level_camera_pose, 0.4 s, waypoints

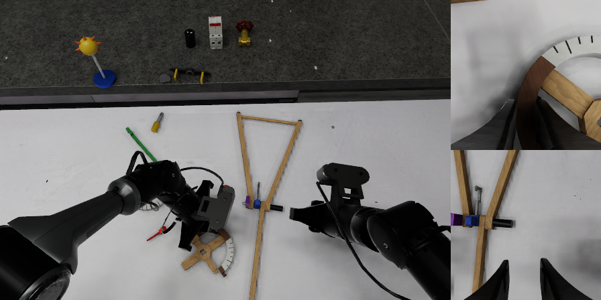R 177 585 177, -16 91 39, 98 19 -6, 21. L -28 693 180, 43 89 -15, -29 -2 -96, 15. Camera 710, 0 88 48, 100 0 0
R544646294484591539598519494021 L493673295543589485471498404015

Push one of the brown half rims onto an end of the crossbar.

R544646294485591539598519494021 L492674295543589486470499404000
